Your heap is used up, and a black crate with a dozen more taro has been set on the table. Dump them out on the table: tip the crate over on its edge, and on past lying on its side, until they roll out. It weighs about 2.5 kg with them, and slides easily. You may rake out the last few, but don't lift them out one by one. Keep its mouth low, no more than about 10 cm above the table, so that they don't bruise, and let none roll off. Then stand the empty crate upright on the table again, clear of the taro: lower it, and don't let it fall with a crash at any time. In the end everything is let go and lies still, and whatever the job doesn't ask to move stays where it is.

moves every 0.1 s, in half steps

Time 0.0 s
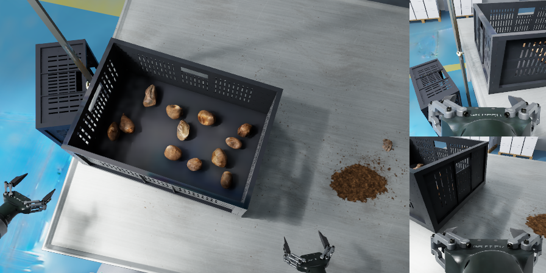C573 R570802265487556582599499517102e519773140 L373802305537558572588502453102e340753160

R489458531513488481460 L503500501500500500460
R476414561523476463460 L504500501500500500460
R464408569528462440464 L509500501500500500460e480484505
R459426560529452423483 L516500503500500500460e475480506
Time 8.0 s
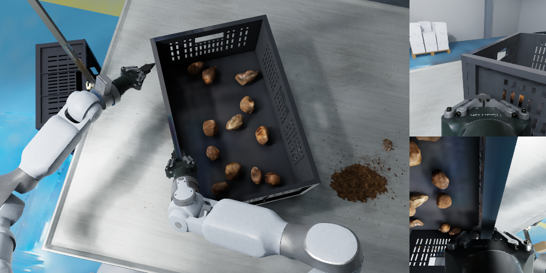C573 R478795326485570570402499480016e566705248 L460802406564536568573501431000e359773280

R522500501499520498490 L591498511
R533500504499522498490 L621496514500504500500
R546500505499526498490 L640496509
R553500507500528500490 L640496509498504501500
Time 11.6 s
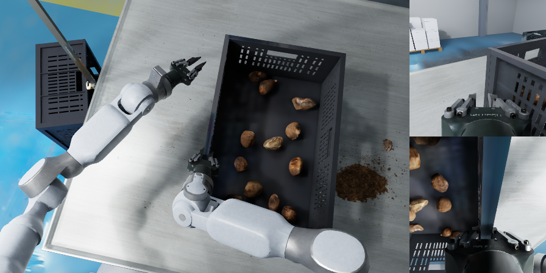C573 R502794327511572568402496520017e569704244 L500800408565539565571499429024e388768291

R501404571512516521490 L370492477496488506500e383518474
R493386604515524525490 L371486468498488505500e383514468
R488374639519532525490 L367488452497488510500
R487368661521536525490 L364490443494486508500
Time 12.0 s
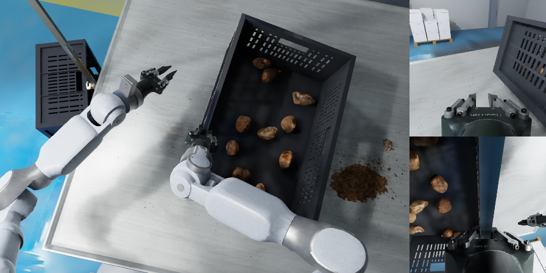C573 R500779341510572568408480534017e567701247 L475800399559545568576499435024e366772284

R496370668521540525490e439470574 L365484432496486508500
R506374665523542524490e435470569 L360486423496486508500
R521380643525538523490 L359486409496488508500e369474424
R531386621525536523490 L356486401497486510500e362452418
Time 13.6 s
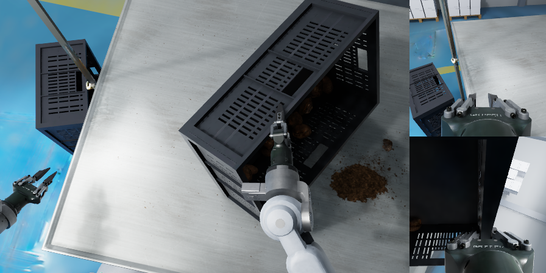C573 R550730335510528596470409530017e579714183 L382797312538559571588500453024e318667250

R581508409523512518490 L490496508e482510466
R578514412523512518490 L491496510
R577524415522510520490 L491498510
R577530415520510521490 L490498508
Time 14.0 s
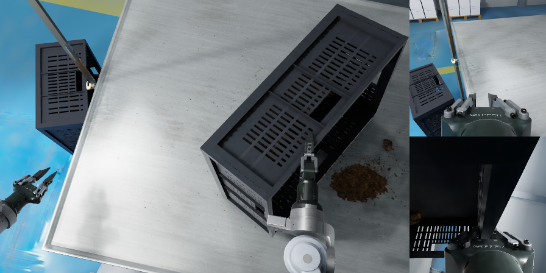C573 R566733318514512598485402514017e570716156 L382797312538558572588501453024e316669246

R569532424517508519490 L492498507e487508473
R567534431517506518490e449524431 L494498506e483512470
R555532445513504514490e460526450 L497498503
R547528457510502511490
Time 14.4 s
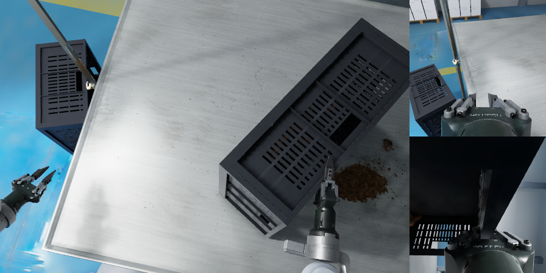C573 R578739306517503599497400503016e561719143 L382796312538558572588502453024e314669243

R532518470507502508490
R525512479504502507490 Le488512477
R511506490 Le488512479
R509504495
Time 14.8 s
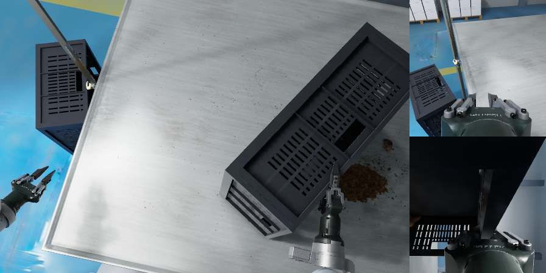C573 R581740303516500599500400500016e559719141 L381796313537558572588502453024e313670241

R509504495
R509504495
R509504495
R509504495
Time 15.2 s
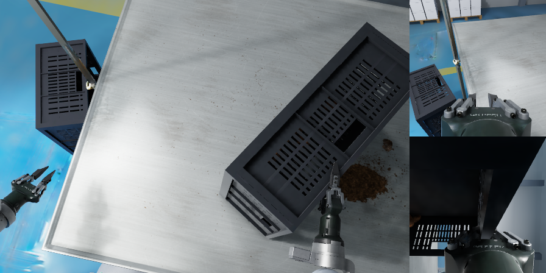C573 R581740303516500599500400500016e559719141 L381796313537558572588502453024e313670241

R509504495
R509504495
R509504495
R509504495
R509504495
R509504495
R509504495
R508518491498500501490
R508530487
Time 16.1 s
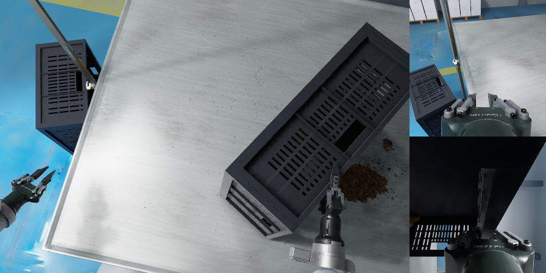C573 R581740303516499599500400499017e558719140 L381796313537558572588502453024e313670240

R513534483
R519538481
R523536480495502504490
R526536476496502506490
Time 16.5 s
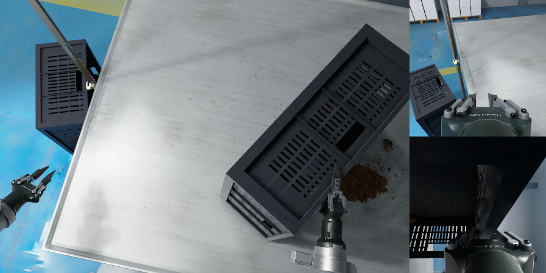C573 R581740301514496599500400496019e558719140 L381796313537558572588502453024e313670240

R535536471496504508490e484512484
R540536467499504509490e481514481
R548536460500504513490
R552538455501504515490
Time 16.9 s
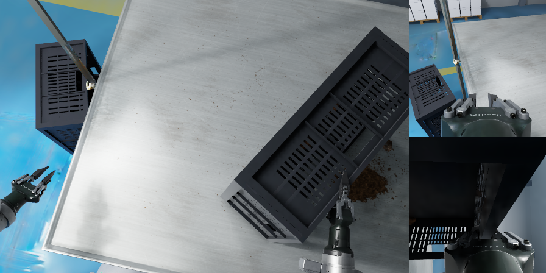C573 R586740296513491599505401490019e555722137 L381796313537558572588502453024e313670240

R562538445503504516490
R570538438506504519490
R573542435507506521490
R572542438507506521490
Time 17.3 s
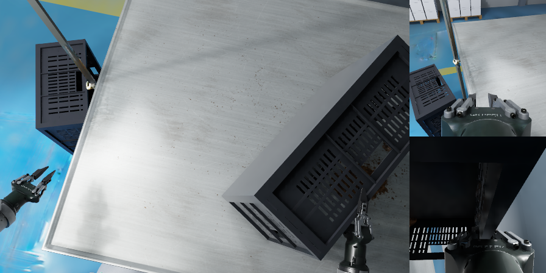C573 R597741286515483597517403481019e551723134 L381796313537558572588502453024e313670240

R572544438508504518490
R571544436508504518490
R570546438508506518490
R569546441508506518490
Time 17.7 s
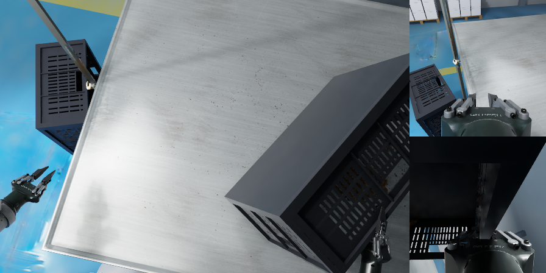C573 R609744275517475595529409471018e550726134 L381796313537558572588502453024e313670240

R567548441509506520490
R565548442509508520490e494526500
R560550446507510521490e494526500
R558550446508510523490
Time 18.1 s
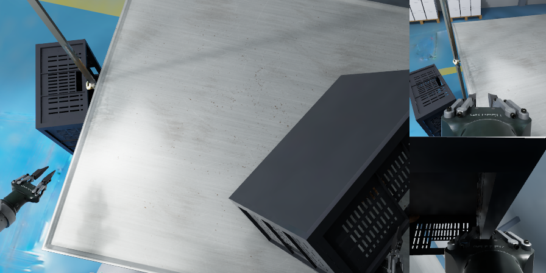C573 R621751264526470592540417462017e550730134 L381796313537558572588502453024e313670240

R554556448510510522490
R548560454509508520490
R537558466510506518490
R526554478510504518490e389696508
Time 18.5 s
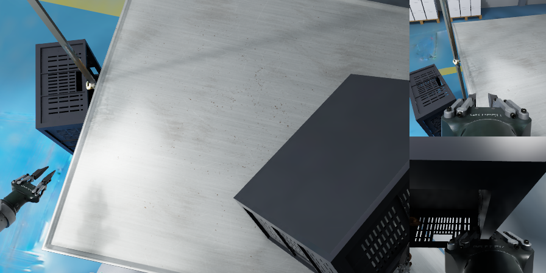C573 R629760256534468588548425454016e549737135 L381796313537558572588502453024e313670240

R506542494511500513490e360732535
R496536501512500511490e375704568
R484526514509500508490e430612554
R475510525e475534519
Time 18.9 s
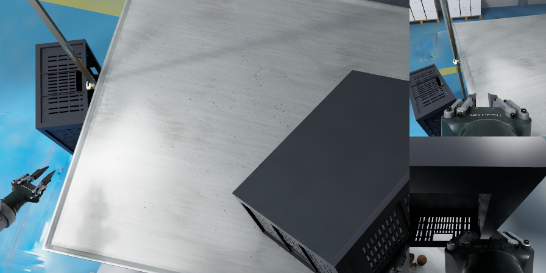C573 R630766256539465585552432448016e527773143 L381796313537558572588502453024e313670240

R481500519
R487500511
R491502505
R491502505
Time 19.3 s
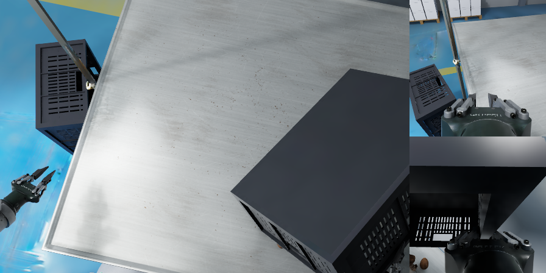C573 R629766257538465585552432449016e526773144 L381796313537558572588502453024e313670240

R491502505
R491502505
R493502504
R494502502
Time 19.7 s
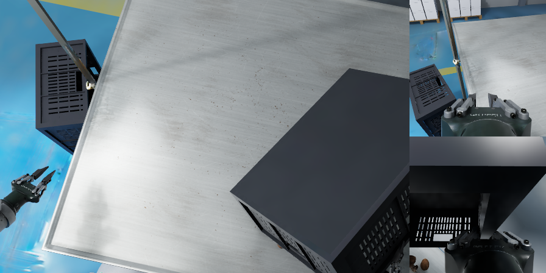C573 R628766257538465586552432449016e526773143 L381796313537558572588502453024e313670240

R496502501
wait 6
R492490507499500496490
R485480511497502492490
R471464527494500487490
R464454538490498484490
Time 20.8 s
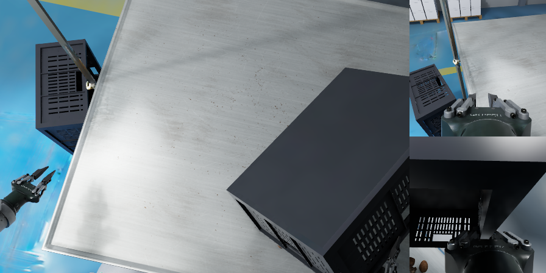C573 R623762261535466587548426452016e525773143 L381796313537558572588502453024e313670240

R450442551487496479490
R442438560484496478490
R434438567482494477490
R431442570481494475490
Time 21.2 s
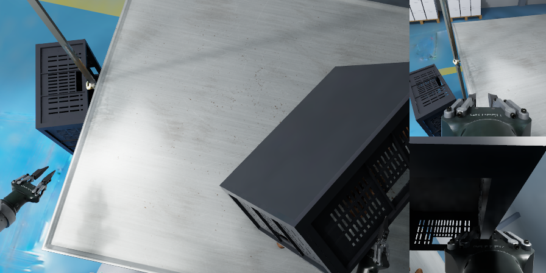C573 R611751273527473592537414464016e526771141 L381796313537558572588502453024e313670240

R429450571481496475490
R429456571480498477490
R428466573480500479490
R426472574480500477490
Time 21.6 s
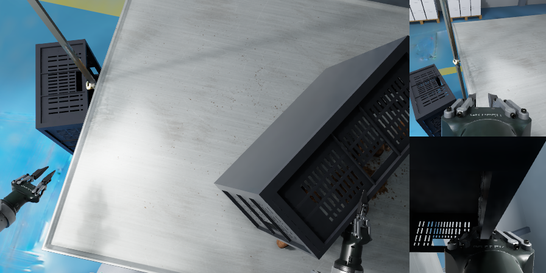C573 R596743289522484596521405479016e531768141 L381796313537558572588502453024e313670240

R428480573480500479490
R428486573480500479490
R436494566482500483490
R444498559485500486490
